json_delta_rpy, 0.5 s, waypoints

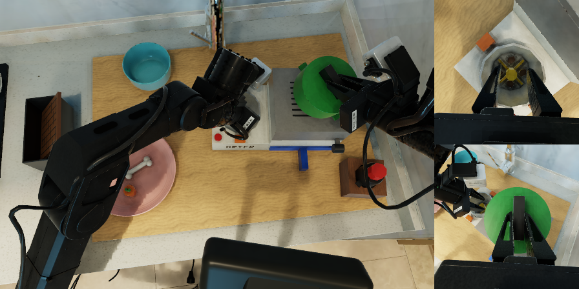R 481 -120 238, 64 56 -52, 67 -75 1, 14. L 483 29 85, 44 -31 -84, -59 -81 0, 33. Camera 208 44 702, 30 4 -95, 13 -99 0

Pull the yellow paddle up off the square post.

{"right": {"position": {"x": -0.1, "y": -0.1, "z": 0.1}, "rotation": {"roll": 0.0, "pitch": 0.1, "yaw": 0.0}, "grip": 0.00}, "left": {"position": {"x": 1.2, "y": 0.0, "z": -18.1}, "rotation": {"roll": 0.1, "pitch": 0.3, "yaw": 0.0}}}
